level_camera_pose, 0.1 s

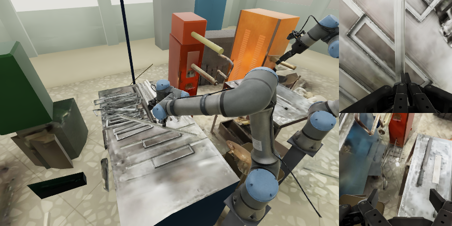R 731 469 1074, -31 87 38, 79 1 61, 87. L -35 783 801, 0 100 -1, 34 1 94, 2. Camera 894, 0 65 76, 100 0 0
R683617519469587538579501561087 L491696450500600499534501594002

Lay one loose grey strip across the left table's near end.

L494700423500600500504500600000
